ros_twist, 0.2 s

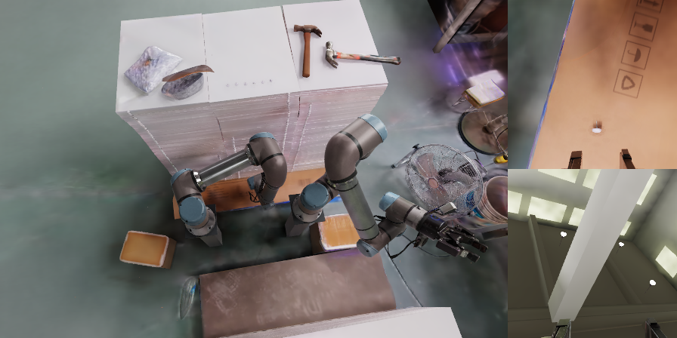R -333 -644 1205, -72 -50 47, 35 -86 -38, 62. L 258 -139 240, 0 1 -100, 96 28 1, 33. Camera -340 44 2097, 38 -5 -92, -12 -99 0

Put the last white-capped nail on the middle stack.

right_twist: {linear: {x: 0.000, y: 0.000, z: 0.000}, angular: {x: 0.00, y: 0.00, z: 0.00}}
right_gripper: {position: 0.062}
left_twist: {linear: {x: 0.000, y: 0.001, z: -0.013}, angular: {x: -0.03, y: -0.02, z: -0.02}}
left_gripper: {position: 0.032}
